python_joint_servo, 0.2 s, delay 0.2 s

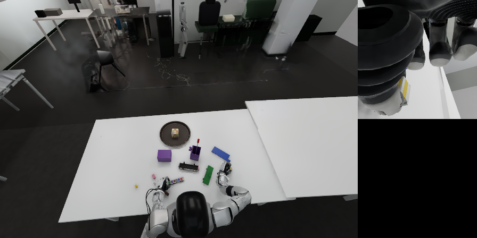R joints -30 -63 90 3 -87 62 49, 295 -330 24, 4 -86 -51, -100 -5 -1, 18, tips -6 -84 130, -7 -115 130, 4 -79 86, 19 -84 84, 33 -87 74. L joints 25 24 -22 -36 49 33 -20, 229 108 18, 16 -56 -81, 97 23 3, 19, tips -10 82 132, -13 113 133, -1 79 85, 14 83 83, 28 83 77. Camera -73 42 1062, 64 -2 -77, -6 -100 -2
right.servo_j([-0.517, -1.102, 1.573, 0.052, -1.512, 1.084, 0.853])
right.gripper.move(0.018)
right.move_thumb(-0.006, -0.084, 0.130)
right.move_index(-0.007, -0.115, 0.130)
right.move_middle(0.004, -0.079, 0.086)
right.move_ring(0.019, -0.084, 0.084)
right.move_little(0.033, -0.087, 0.074)
left.servo_j([0.444, 0.410, -0.380, -0.632, 0.855, 0.579, -0.354])
left.gripper.move(0.019)
left.move_thumb(-0.010, 0.082, 0.132)
left.move_index(-0.013, 0.113, 0.133)
left.move_middle(-0.001, 0.079, 0.085)
left.move_ring(0.014, 0.083, 0.083)
left.move_little(0.028, 0.083, 0.077)

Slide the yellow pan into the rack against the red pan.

right.servo_j([-0.570, -1.213, 1.543, -0.269, -1.447, 1.047, 0.912])
right.gripper.move(0.000)
left.gripper.move(0.000)
left.move_thumb(-0.010, 0.081, 0.133)
left.move_index(-0.013, 0.112, 0.133)
